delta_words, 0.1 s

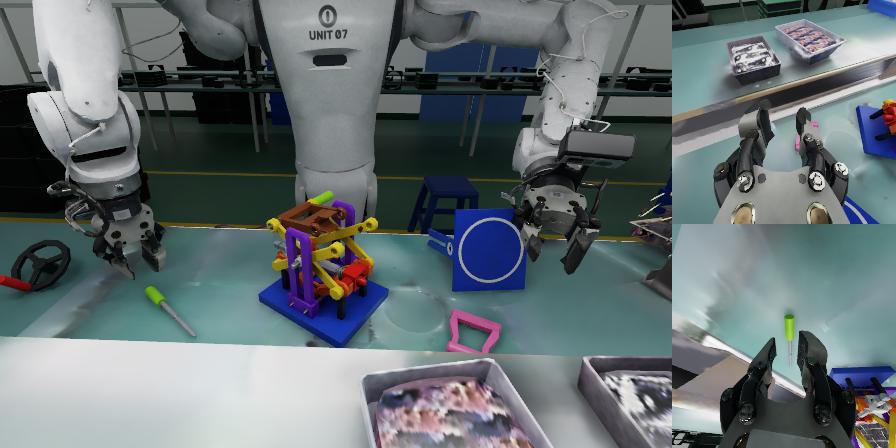R -327 331 432, -3 100 2, 65 1 76, 29. L 276 230 332, -39 27 -88, -92 0 40, 32. Camera 394, 0 49 87, 100 0 0

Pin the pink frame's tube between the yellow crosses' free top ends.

R right 1 tipaway 0 open 1 L right 1 down 8 away 6 tipaway 6 ccw 6 tipleft 3 open 1
